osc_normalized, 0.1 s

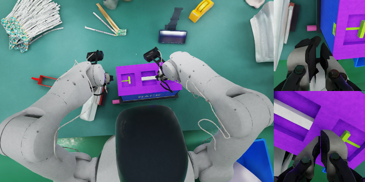R 380 -113 244, 9 16 -98, 50 -86 -9, 0. L 368 142 273, 15 -14 -98, 5 -99 15, 0. Camera 147 17 1279, 16 -1 -99, -6 -100 0

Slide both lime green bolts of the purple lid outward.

[0.002, -0.006, 0.001, 0.005, -0.005, -0.025, 1.00, -0.001, -0.042, -0.010, -0.001, 0.001, -0.007, 1.00]
